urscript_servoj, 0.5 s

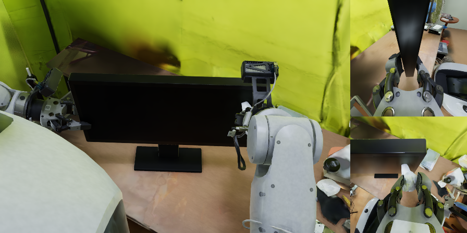R joints -75 -69 87 -118 -65 -2 70, 496 -227 280, 75 22 -63, 29 -96 0, 32. L joints 36 -39 -4 -65 59 -38 48, 429 174 183, 27 -94 -19, -96 -27 -1, 31. Camera -44 -228 863, 62 22 -76, 33 -94 0
servoj([-1.3160, -1.2010, 1.5221, -2.0642, -1.1351, -0.0341, 1.2182]) # right
rq_move(187) # right
servoj([0.6370, -0.6861, -0.0616, -1.1262, 1.0383, -0.6620, 0.8411]) # left
rq_move(190) # left

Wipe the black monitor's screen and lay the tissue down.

servoj([-1.3755, -1.1880, 1.4737, -1.9556, -1.1622, -0.0441, 1.0587]) # right
rq_move(201) # right
servoj([0.6349, -0.6851, -0.0633, -1.1262, 1.0365, -0.6608, 0.8381]) # left
rq_move(203) # left
